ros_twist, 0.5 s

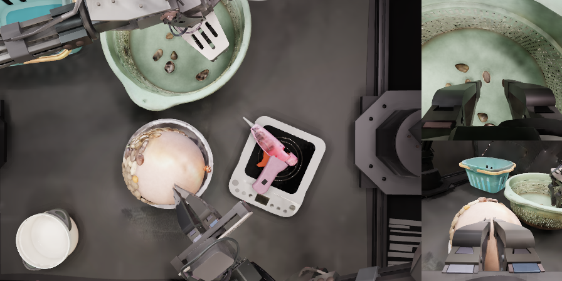R -80 -35 156, 72 66 -22, 68 -74 1, 2. L 215 -67 53, 10 -13 -99, -79 -61 0, 26. Camera 22 -132 689, -3 8 -100, 0 -100 -8

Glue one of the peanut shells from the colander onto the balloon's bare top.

right_twist: {linear: {x: 0.000, y: 0.000, z: 0.000}, angular: {x: 0.00, y: 0.00, z: 0.00}}
right_gripper: {position: 0.002}
left_twist: {linear: {x: 0.012, y: 0.013, z: -0.014}, angular: {x: 0.03, y: 0.02, z: 0.00}}
left_gripper: {position: 0.027}
